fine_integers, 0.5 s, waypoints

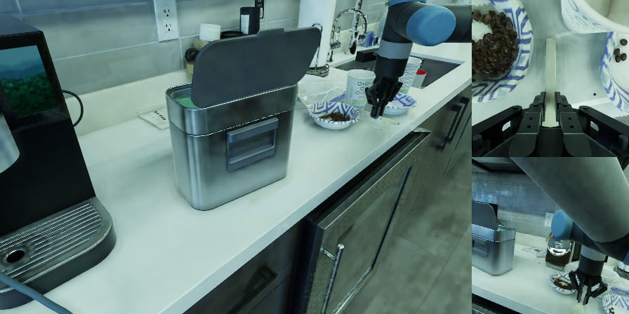R 631 -195 45, 0 1 -100, 5 -100 -1, 11. Camera 98 535 405, 75 -38 -54, -46 -89 0
63110,-19492,4484,-31349,-840,25,1144

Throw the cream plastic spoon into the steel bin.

62407,-10731,15791,-31270,3879,148,0
